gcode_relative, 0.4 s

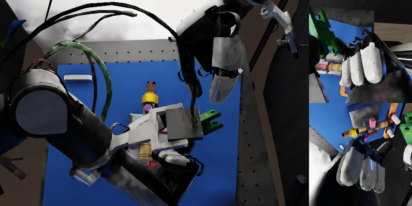R 413 -67 250, -81 51 -31, -56 -47 69, 31, tips 46 102 67, 49 45 72, 27 75 4, 40 74 -11, 54 71 -26. L 355 -36 225, 73 -37 -57, -67 -23 -70, 25, tips 30 -100 71, 28 -51 74, 13 -73 13, 26 -76 -3, 41 -77 -15. Camera 174 17 684, 46 -1 -89, -2 -100 0

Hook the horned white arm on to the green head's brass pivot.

T1 G91 G1 X9.5 Y-5.7 Z-7.3 A2.3 B-1.3 C-1.5 S37.2
T2 G91 G1 X0.0 Y0.0 Z0.0 A0.0 B0.0 C0.0 S0.0
